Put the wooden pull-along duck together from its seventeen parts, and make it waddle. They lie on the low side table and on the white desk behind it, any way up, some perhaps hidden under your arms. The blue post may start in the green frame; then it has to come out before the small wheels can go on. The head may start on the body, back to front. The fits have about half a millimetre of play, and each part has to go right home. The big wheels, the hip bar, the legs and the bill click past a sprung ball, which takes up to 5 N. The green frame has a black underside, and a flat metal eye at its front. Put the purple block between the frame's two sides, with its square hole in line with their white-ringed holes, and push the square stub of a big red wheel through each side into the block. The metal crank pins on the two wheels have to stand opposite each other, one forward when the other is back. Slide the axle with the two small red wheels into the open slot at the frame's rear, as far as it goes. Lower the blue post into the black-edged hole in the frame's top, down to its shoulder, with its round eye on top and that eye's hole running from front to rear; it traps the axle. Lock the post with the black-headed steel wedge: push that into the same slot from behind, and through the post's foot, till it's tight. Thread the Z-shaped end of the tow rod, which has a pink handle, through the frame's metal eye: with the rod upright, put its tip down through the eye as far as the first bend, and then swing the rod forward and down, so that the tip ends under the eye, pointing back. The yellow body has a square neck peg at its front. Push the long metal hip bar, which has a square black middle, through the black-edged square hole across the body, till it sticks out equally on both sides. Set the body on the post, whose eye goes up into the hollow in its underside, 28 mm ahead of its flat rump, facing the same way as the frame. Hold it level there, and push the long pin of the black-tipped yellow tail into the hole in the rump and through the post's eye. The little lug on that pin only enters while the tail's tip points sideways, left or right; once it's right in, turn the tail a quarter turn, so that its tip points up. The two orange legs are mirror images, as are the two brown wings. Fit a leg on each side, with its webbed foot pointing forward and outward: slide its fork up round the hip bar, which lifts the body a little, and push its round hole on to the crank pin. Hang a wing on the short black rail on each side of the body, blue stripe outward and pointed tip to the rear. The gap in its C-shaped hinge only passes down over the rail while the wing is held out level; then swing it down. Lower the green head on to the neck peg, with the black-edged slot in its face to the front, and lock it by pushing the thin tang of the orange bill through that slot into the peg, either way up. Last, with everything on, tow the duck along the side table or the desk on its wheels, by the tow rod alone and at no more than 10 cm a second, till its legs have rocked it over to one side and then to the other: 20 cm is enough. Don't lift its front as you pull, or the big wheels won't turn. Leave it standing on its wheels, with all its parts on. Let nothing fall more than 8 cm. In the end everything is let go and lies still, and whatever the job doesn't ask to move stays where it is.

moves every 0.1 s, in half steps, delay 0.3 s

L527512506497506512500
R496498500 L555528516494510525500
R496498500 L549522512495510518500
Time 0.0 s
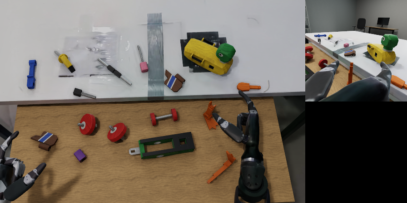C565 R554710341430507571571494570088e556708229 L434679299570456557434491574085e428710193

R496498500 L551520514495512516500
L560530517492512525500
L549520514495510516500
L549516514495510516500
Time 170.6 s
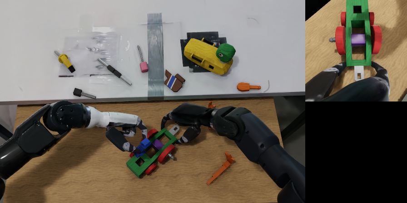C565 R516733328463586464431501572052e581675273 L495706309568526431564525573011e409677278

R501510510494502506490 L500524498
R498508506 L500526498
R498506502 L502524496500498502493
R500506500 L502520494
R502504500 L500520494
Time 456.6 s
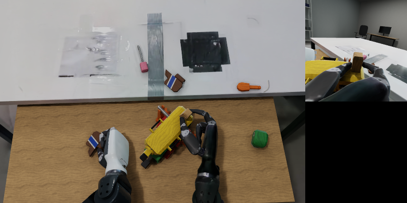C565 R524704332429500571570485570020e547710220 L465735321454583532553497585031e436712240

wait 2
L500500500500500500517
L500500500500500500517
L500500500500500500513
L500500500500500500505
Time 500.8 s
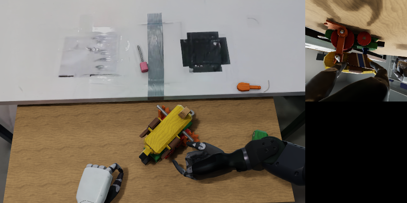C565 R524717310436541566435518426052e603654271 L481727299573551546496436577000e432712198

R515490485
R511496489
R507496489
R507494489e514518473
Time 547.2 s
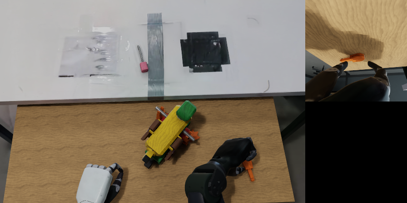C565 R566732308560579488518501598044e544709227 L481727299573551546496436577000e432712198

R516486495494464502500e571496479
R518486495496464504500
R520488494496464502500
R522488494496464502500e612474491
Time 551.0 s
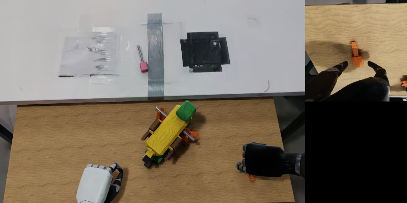C565 R573735307501595531400501499044e618650253 L481727299573551546496436577000e432712198

R496512502e488488527
R498506500
R496498504
R498498504500500502460
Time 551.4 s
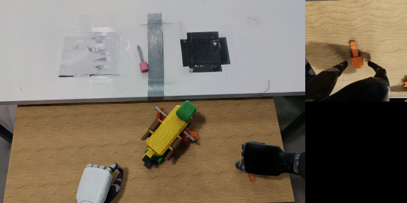C565 R573737308500595532400501499044e616650256 L481727299573551546496436577000e432712198

R496500502500500502460
R498500502500500500479
R496500500500500500479
R498498500500500502479
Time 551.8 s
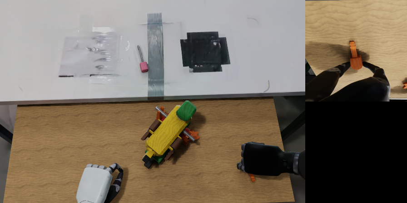C565 R573737308500595532400501498026e615649257 L481727299573551546496436577000e432712198

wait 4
R500480500 L503480510511508509500
R502458500 L506462520521514518500
R496446522502510500490 L506448528528518524500
R493444545506520502490e503456512 L506446528528520524500
R480448558508524505490e496466520 L504452526526518522500
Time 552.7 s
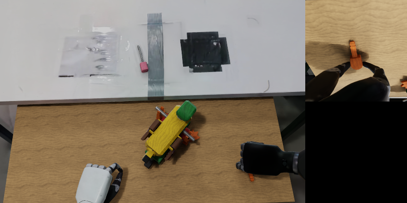C565 R572736308499595532400499498026e616648258 L481726300572552546500434575000e431712199

R479456562508524503490 L504458522526516520500
R482470548506518504490 L505468516519512515500
R480468548506522506490 L505468514519512517500
R478464556505528508490 L503464516522514520500
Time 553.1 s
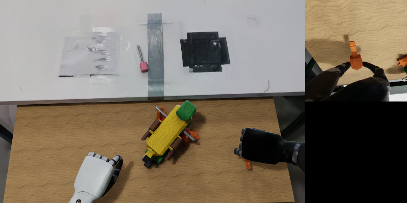C565 R569726316501594534401496513026e616642259 L482717304569555547518423562000e424712207

R479468544504520506490 L503470512517512517500
R480470548504520504490 L503470514517512517514
R480470556504528504490 L505468512520514521505
R482472548506520504490 L503472512517510517500
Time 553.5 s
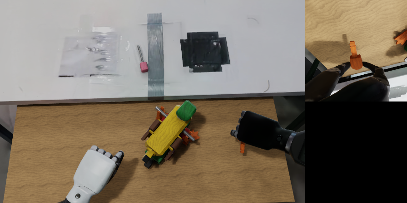C565 R566720326503593537405492530026e615642261 L482711307567556549532419550000e419711213

R476472548506520504490 L503472512517510517505
R478474558506528502490 L505472510520512521507
R478476548506520502490 L503474510517510517500
R461472541504514506490 L503476510517508515507
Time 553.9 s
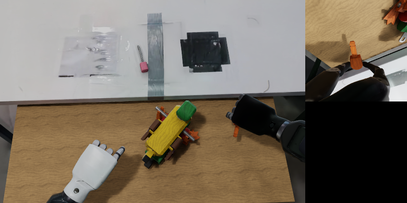C565 R564715335507592538411489545026e613642263 L483707309563558551544419538004e415710218

R455470544501518508490 L505478508517508517507
R449464546503518510490 L506474506517510517505e467480541
R437460541501514512490 L507474508519510519510e465478543
R432462533497512514490 L505474510522510520510
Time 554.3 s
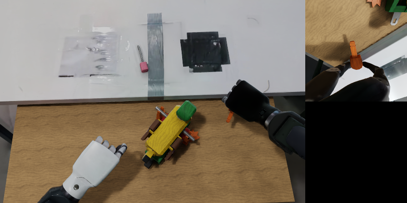C565 R560711344512591539420486558026e610644267 L483703311560560554555421527005e411708224

R434464529497510512490e468522525 L503474510519508519507
R436464523497508512490e469526520 L509474507522510520513
R435468517495508514490 L514474505526512524512
R460486507497504508490 L523476506528512526519e480474552
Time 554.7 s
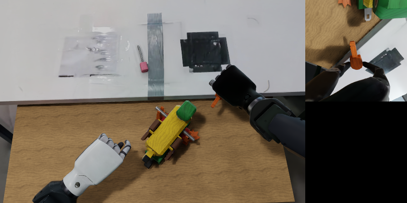C565 R550705351509593537428480567026e604645273 L484699312556560557566426514012e406705230

R482494501 L529478506530512524515e482474556
R496498500 L541482507530514524521
Re499522492 L547484510530514522516
Re501526490 L553484510532516520516
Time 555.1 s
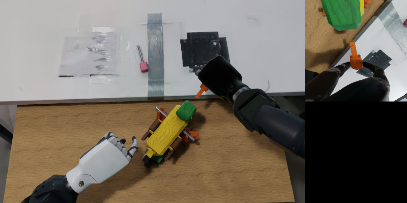C565 R540701354504594534432477570026e599648276 L487695312550559563578437497029e404702237

L555488512530518520510
R502508494 L553490514528518520507e513476567
L551490516528518520500e512470571
L549490516530518522500
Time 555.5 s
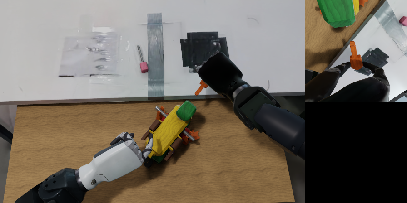C565 R540698355503593536433475570026e599650276 L495693314548552571585452478048e404699247

Re497524492 L544488521530516522500
Re497526490 L542492521530516522500
L542494519528518522500e515460567
L540498519526516524500e513454567
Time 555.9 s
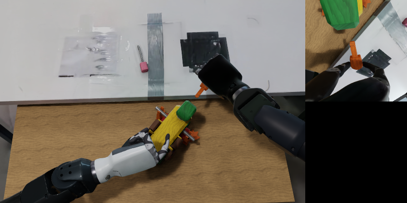C565 R541700355504594535433477570026e599651275 L504693316549546574587471461051e407694258

L536496521528516524500
L521490518519510515500
Re496522494 L517494517515508513500
Re495524492 L519498515517510515500
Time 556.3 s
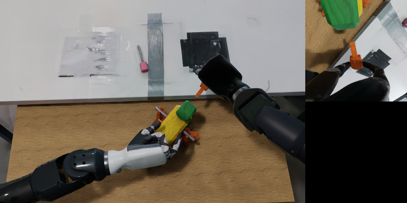C565 R540700354504594535433477571026e599654274 L512694319550541576585492448051e410689268

L519500515517510517500e511462541
L515498509511506511500e507466534
L511496511511504509500
L509496513513504509500
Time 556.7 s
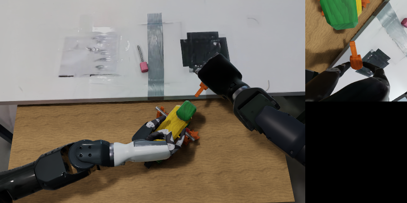C565 R540699354504594535433476570026e599656274 L515693322551537578582506443051e412684274

L509498515513506513500
Re496518494 L513498513513508513500
Re496520494 L511496511511506509500
L506498506504502504500e503478518
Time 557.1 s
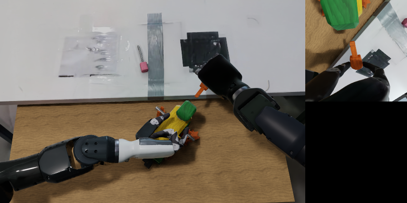C565 R540700354504594535433477570026e599657273 L517694323551535579579517441051e413680279

L504498500e501482512
hold
L500496504
L500496502
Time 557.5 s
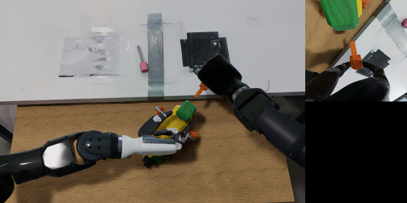C565 R540700354504594535433476570026e598659273 L518694325551534579576523440051e414676282

hold
hold
hold
hold
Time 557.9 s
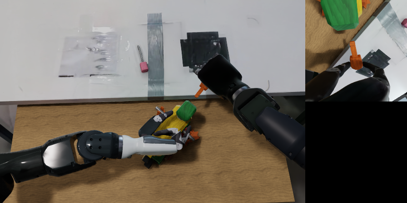C565 R540700354504594535433477570026e598659272 L518694325551534579576524440051e414676282

hold
L507512510
L511522517
L513524515
L517516509502502500500
L515510511
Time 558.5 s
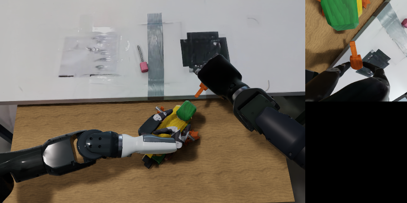C565 R540700354504594535433477570026e598659272 L518695327551534579577524441051e415676283

L515510511
L513506509
L512504505
L513504507
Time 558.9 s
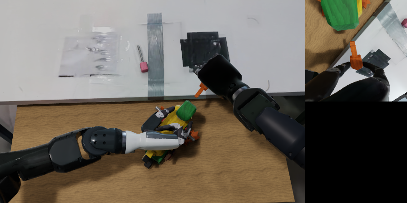C565 R540700354504594535433477570026e598659272 L520698330550533580577524441051e418677283

L513504509e513492511
L513502507e511490511
L508500503
L506498500
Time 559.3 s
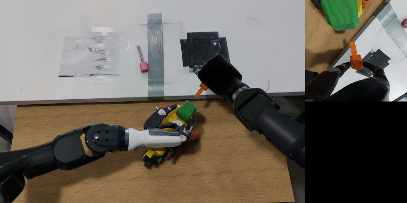C565 R540700354504594535433477570026e598659272 L521699331551533579577524441051e420677284

L504500498500500498460
L504500498500502498460
L502500498500502500467
L502502498500500500467
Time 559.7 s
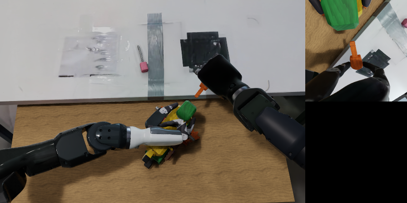C565 R540700354504594535433477570026e598659272 L522699332551533579577524441044e421676285

L502502498500500500467
hold
hold
hold
